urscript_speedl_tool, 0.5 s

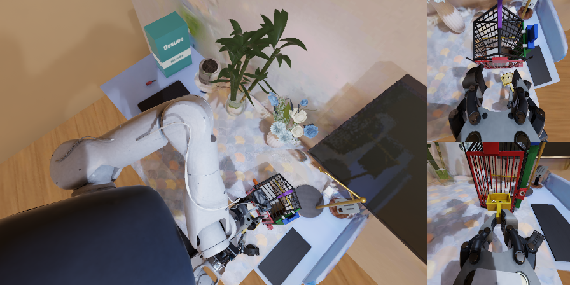R 120 922 -27, 68 7 73, 73 -1 -68, 8. L 150 783 52, 66 68 31, 44 -1 -90, 57. Camera 1020, 0 93 36, 100 0 0

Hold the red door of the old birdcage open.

speedl(in_tool([0.000, 0.001, 0.000, 0.00, 0.00, 0.00]), a=5) # right
rq_move(255) # right
speedl(in_tool([0.002, 0.002, 0.001, 0.02, 0.02, 0.00]), a=5) # left
rq_move(136) # left
